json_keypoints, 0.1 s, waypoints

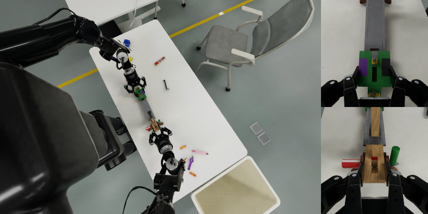R 283 -81 72, 2 77 -64, 100 -3 0, 35. L 290 176 38, 0 -64 -77, -100 1 -1, 59. Camera 280 -142 846, 11 21 -97, 89 -46 0
{"right": {"points": [280.0, -173.2, 148.6, 255.2, -80.0, 72.0, 310.2, -81.5, 72.1]}, "left": {"points": [289.9, 252.6, 130.7, 250.2, 176.6, 38.0, 329.0, 175.7, 38.4]}}

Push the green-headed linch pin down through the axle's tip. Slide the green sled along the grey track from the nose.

{"right": {"points": [280.2, -173.2, 149.0, 258.5, -80.2, 72.4, 307.2, -81.6, 72.3]}, "left": {"points": [290.1, 233.9, 134.0, 255.5, 157.0, 42.5, 321.6, 155.6, 42.5]}}
